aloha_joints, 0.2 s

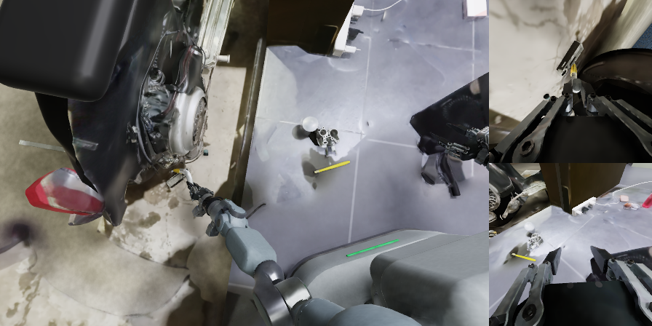R joints -43 3 -66 115 57 31 28, 301 -325 391, 78 22 -59, 28 -96 1, 59. L joints 59 -77 -36 -31 -145 4 17, 423 495 92, 69 41 -59, 19 69 70, 14. Camera 227 324 1284, 17 -5 -98, -30 -96 0
[1.028, -1.340, -0.636, -0.546, -2.530, 0.065, 0.303, 0.14, -0.745, 0.051, -1.159, 2.001, 0.987, 0.538, 0.486, 0.58]

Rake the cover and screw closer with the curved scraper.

[1.057, -1.395, -0.607, -0.678, -2.469, -0.182, 0.304, 0.01, -0.745, 0.051, -1.159, 2.001, 0.987, 0.538, 0.486, 0.59]
